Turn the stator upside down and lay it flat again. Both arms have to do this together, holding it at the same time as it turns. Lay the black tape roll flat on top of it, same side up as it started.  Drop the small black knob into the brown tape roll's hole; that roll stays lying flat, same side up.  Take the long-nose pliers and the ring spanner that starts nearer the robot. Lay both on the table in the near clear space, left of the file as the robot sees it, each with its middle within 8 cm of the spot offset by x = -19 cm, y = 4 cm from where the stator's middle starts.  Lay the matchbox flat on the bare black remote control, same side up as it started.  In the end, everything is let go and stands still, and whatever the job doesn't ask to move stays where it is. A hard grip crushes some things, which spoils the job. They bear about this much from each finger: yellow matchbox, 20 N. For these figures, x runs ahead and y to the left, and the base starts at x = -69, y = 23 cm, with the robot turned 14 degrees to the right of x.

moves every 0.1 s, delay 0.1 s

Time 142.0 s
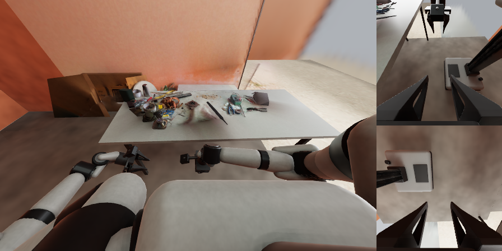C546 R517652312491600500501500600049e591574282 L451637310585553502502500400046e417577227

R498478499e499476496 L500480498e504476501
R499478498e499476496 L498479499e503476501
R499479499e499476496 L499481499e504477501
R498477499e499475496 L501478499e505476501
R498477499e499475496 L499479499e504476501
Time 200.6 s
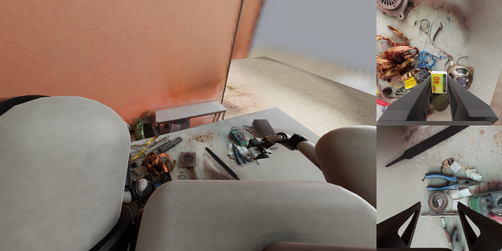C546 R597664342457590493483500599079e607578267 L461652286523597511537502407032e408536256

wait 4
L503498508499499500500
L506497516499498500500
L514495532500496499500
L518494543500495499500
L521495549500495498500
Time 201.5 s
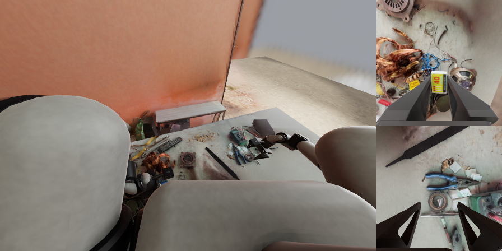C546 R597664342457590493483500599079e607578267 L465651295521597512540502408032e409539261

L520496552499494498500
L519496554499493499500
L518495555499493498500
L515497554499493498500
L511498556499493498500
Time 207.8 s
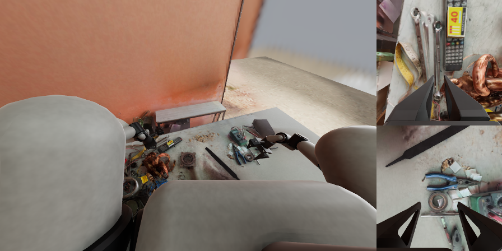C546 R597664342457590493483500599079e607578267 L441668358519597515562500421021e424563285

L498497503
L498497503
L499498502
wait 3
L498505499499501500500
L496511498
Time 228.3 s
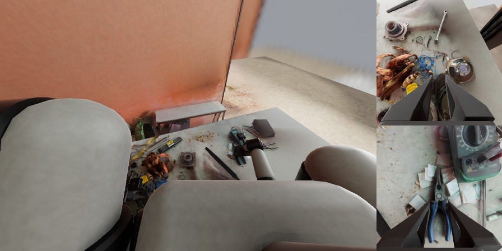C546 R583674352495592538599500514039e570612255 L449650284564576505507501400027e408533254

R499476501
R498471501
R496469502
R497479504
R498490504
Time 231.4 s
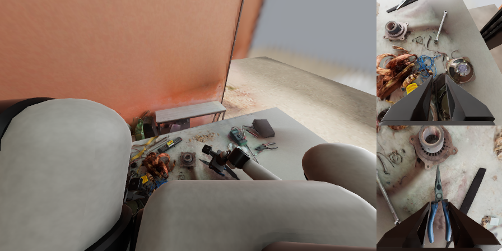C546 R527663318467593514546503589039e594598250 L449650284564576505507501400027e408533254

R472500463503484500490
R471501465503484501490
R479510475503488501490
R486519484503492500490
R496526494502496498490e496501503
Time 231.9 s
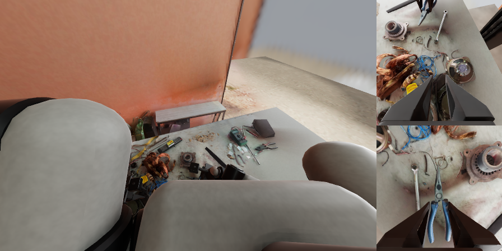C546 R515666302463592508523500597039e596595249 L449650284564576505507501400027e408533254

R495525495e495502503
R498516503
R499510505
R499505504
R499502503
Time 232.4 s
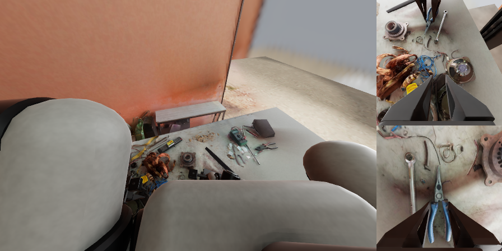C546 R514674300463593507520501598039e595596250 L449650284564576505507501400027e408533254

R500501502
R500501503
R500501503
R500501502
hold
hold
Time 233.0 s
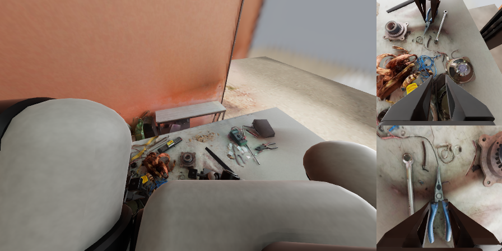C546 R514674301463593508521500598039e594597250 L449650284564576505507501400027e408533254

hold
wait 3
R500499500500500500520
R501499500500500500520
R500499500500500500518
hold
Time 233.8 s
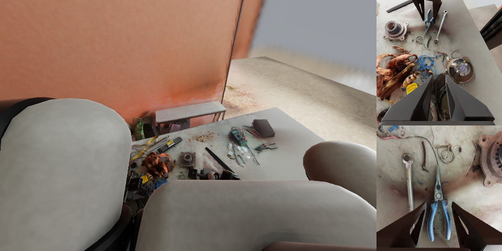C546 R514674301463592508521500598057e594597250 L449650284564576505507501400027e408533254

hold
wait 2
R500490500
R500481500
R501466502
R505458505
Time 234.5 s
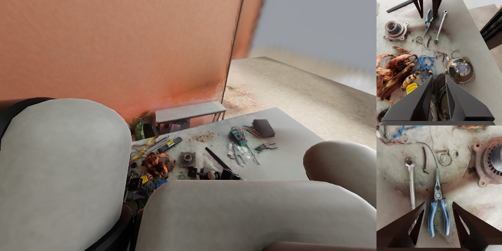C546 R513668301463592509522499598057e596595251 L449650284564576505507501400027e408533254

R511459514
R516464521
R517476520e515477518
R513483517e512479517
R508492509
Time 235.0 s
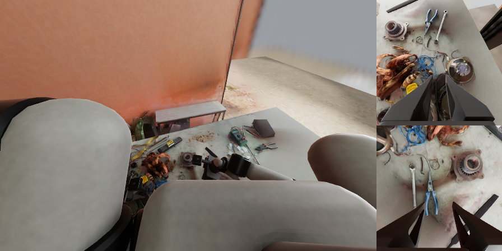C546 R519652309462592508521500598057e601588257 L449650284564576505507501400027e408533254

R504497503
R501498501
hold
hold
hold
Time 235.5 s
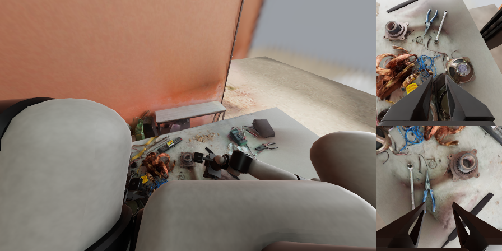C546 R519652310463592508521500598057e603586259 L449650284564576505507501400027e408533254

hold
hold
hold
hold
hold
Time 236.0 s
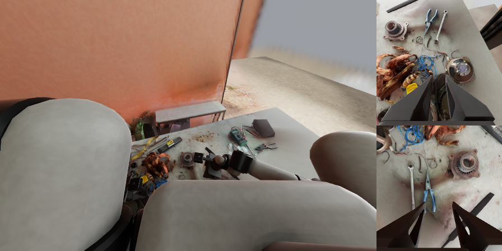C546 R520652310463592508521500598057e603585259 L449650284564576505507501400027e408533254

hold
hold
hold
hold
hold
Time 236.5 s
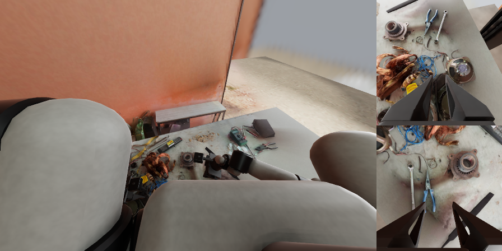C546 R520652310463592508521500598057e603585259 L449650284564576505507501400027e408533254

done
